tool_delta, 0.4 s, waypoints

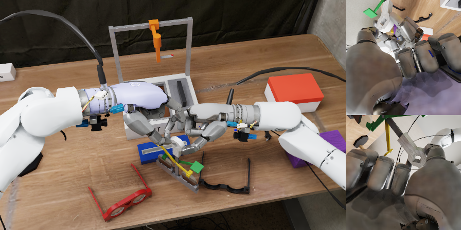R 11 624 389, -60 32 -74, 78 0 -63, 33, tips -63 -140 230, -62 -185 232, -30 -142 132, -9 -144 128, 10 -152 121. L 0 585 394, 44 87 -24, 55 -5 83, 31, tips -55 153 215, -56 196 217, -25 158 120, -4 160 116, 15 165 107. Camera 885, 0 79 61, 100 0 0

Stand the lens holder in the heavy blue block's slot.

R500500500500500500467t500500500i500500500 L503502523501500502469t506511496i505487496
